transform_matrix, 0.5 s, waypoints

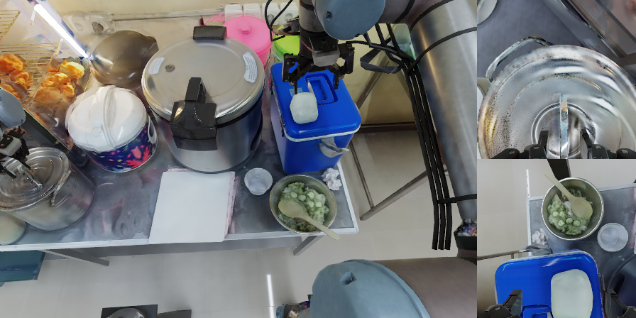R 516 -232 424, -4 -19 -98, 8 98 -19, 87. L 446 603 229, -10 0 -100, 72 -69 -7, 36. Camera 76 -23 874, 49 -2 -87, -6 -100 -1
right matrix: -0.996 0.081 -0.037 0.516 0.086 0.979 -0.187 -0.232 0.021 -0.190 -0.982 0.424; gripper: 0.087
left matrix: 0.690 0.718 -0.095 0.446 0.721 -0.693 -0.001 0.603 -0.067 -0.068 -0.995 0.229; gripper: 0.036

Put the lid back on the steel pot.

right matrix: -0.996 0.081 -0.041 0.516 0.087 0.979 -0.185 -0.232 0.025 -0.188 -0.982 0.424; gripper: 0.088
left matrix: 0.689 0.718 -0.098 0.444 0.721 -0.693 -0.007 0.602 -0.073 -0.066 -0.995 0.260; gripper: 0.076
